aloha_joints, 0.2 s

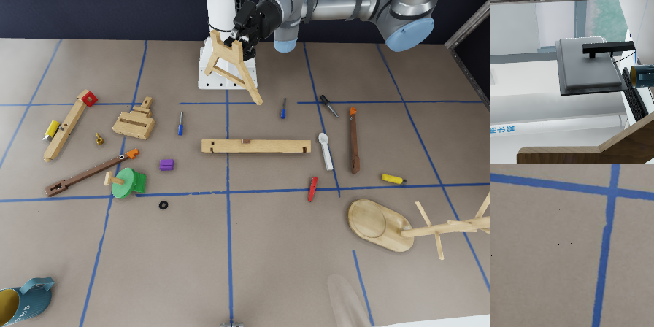R joints 85 -94 97 -92 134 -2, 459 -785 193, -7 1 -100, 11 -99 -2, 35. L joints -3 -117 -107 -176 -43 -271, 348 12 361, 76 -65 -6, 0 9 -100, 38. Camera 807 5 703, -41 7 -91, 6 100 5
[-0.049, -2.039, -1.861, -3.075, -0.745, -4.726, 0.43, 1.481, -1.637, 1.686, -1.610, 2.347, -0.032, 0.40]

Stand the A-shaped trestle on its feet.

[-0.040, -2.120, -1.814, -3.171, -0.663, -4.936, 0.00, 1.481, -1.637, 1.686, -1.610, 2.347, -0.032, 0.41]
